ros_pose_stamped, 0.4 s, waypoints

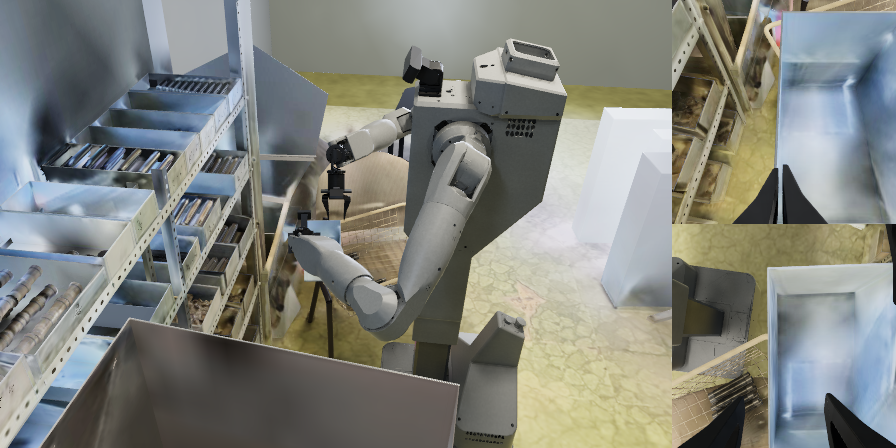R 365 -62 477, -6 42 -90, 99 14 0, 49. L 455 33 421, 13 -76 -64, -99 -16 0, 3. Camera 140 1575 1577, 11 -82 -56, -99 -14 0
right_pose: {position: {x: 0.3650, y: -0.0616, z: 0.4769}, orientation: {x: -0.640, y: -0.737, z: -0.141, w: 0.166}}
right_gripper: {position: 0.0487}
left_pose: {position: {x: 0.4554, y: 0.0335, z: 0.4210}, orientation: {x: 0.690, y: -0.585, z: 0.325, w: 0.276}}
left_gripper: {position: 0.0029}

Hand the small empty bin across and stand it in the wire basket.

right_pose: {position: {x: 0.3662, y: -0.0568, z: 0.4734}, orientation: {x: -0.643, y: -0.735, z: -0.142, w: 0.164}}
right_gripper: {position: 0.0485}
left_pose: {position: {x: 0.4594, y: 0.0219, z: 0.4270}, orientation: {x: 0.682, y: -0.592, z: 0.327, w: 0.279}}
left_gripper: {position: 0.0000}
